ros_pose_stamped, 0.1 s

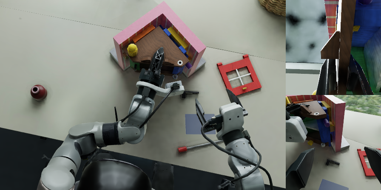R 304 -169 170, 84 46 -28, 48 -88 1, 79. L 397 -18 180, 99 -13 3, 3 0 -100, 10. Camera 77 -32 936, 25 5 -97, 20 -98 0
right_pose: {position: {x: 0.3040, y: -0.1692, z: 0.1703}, orientation: {x: -0.775, y: -0.201, z: -0.581, w: 0.145}}
right_gripper: {position: 0.0794}
left_pose: {position: {x: 0.3970, y: -0.0182, z: 0.1800}, orientation: {x: -0.460, y: 0.524, z: -0.539, w: 0.472}}
left_gripper: {position: 0.0100}

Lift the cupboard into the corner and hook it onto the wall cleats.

right_pose: {position: {x: 0.3041, y: -0.1691, z: 0.1702}, orientation: {x: -0.775, y: -0.201, z: -0.581, w: 0.145}}
right_gripper: {position: 0.0798}
left_pose: {position: {x: 0.3970, y: -0.0183, z: 0.1797}, orientation: {x: -0.460, y: 0.524, z: -0.539, w: 0.472}}
left_gripper: {position: 0.0458}
